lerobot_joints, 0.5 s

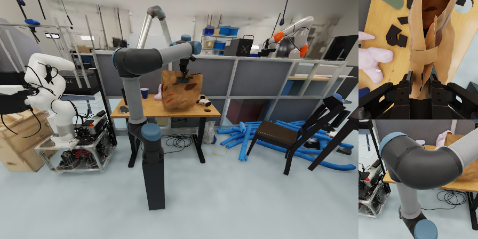R joints -227 -91 80 -93 -78 25, 502 -260 1052, 31 -3 -95, -89 -35 -29, 23. Camera -626 -76 1245, 86 -13 -49, -12 -99 4
{"j1.pos": -226.7, "j2.pos": -91.0, "j3.pos": 79.9, "j4.pos": -93.0, "j5.pos": -77.8, "j6.pos": 24.8, "grip.pos": 27}

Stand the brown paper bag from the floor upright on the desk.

{"j1.pos": -225.8, "j2.pos": -90.6, "j3.pos": 79.4, "j4.pos": -93.3, "j5.pos": -77.9, "j6.pos": 25.7, "grip.pos": 0}
